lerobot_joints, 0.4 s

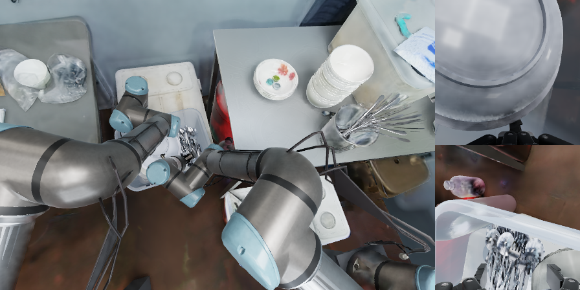R joints 129 -18 79 -154 -117 21, 534 59 -280, 32 -32 -89, -25 88 -40, 74. L joints 64 -17 67 -128 -84 -43, 706 235 -282, -13 18 -98, -27 94 21, 0. Camera 259 88 701, 31 -18 -93, -22 -97 11
{"right_j1.pos": 129.5, "right_j2.pos": -17.7, "right_j3.pos": 79.0, "right_j4.pos": -154.3, "right_j5.pos": -116.8, "right_j6.pos": 20.7, "right_grip.pos": 85, "left_j1.pos": 64.1, "left_j2.pos": -17.2, "left_j3.pos": 66.5, "left_j4.pos": -128.1, "left_j5.pos": -84.4, "left_j6.pos": -42.8, "left_grip.pos": 0}

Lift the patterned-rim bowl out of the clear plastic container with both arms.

{"right_j1.pos": 129.7, "right_j2.pos": -21.2, "right_j3.pos": 81.3, "right_j4.pos": -154.3, "right_j5.pos": -116.7, "right_j6.pos": 21.8, "right_grip.pos": 85, "left_j1.pos": 64.1, "left_j2.pos": -19.8, "left_j3.pos": 67.5, "left_j4.pos": -125.1, "left_j5.pos": -86.2, "left_j6.pos": -41.8, "left_grip.pos": 0}
